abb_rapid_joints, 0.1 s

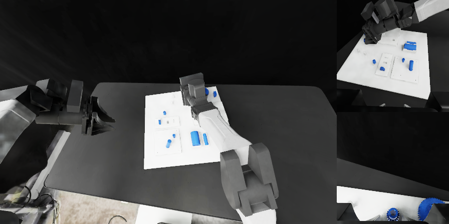R joints 20 152 123 3 0 0, 654 -11 19, 85 31 -44, 34 -94 0, 37. L joints 16 108 100 -75 56 80, 389 243 177, 30 -78 -56, -93 -37 2, 31. Camera 188 -39 598, 53 17 -83, 13 -98 -12
T_ROB_R: MoveAbsJ [19.9,152.0,123.3,2.7,0.1,-0.1], vmax, fine, tool0;
T_ROB_R: g_MoveTo 37.0;
T_ROB_L: MoveAbsJ [16.4,108.0,100.4,-75.2,56.0,80.2], vmax, fine, tool0;
T_ROB_L: g_MoveTo 31.3;

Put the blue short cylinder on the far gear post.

T_ROB_R: g_MoveTo 0.0;
T_ROB_L: g_MoveTo 32.1;
